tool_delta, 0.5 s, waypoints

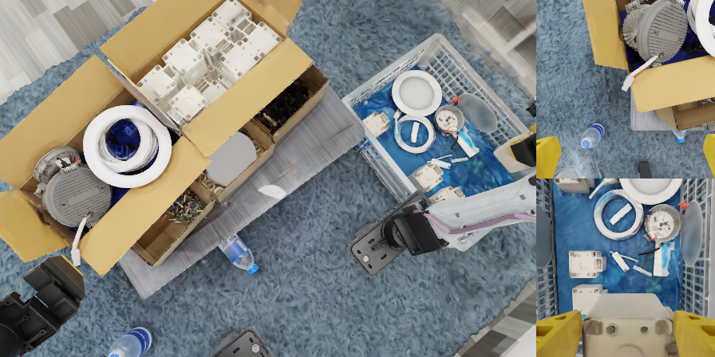R 539 692 216, -22 93 30, 81 0 58, 60. L -299 436 -66, -29 88 36, 80 2 60, 94. Camera 996, 0 98 18, 100 0 0

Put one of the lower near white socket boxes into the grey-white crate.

R427536562501500500459 L500500500
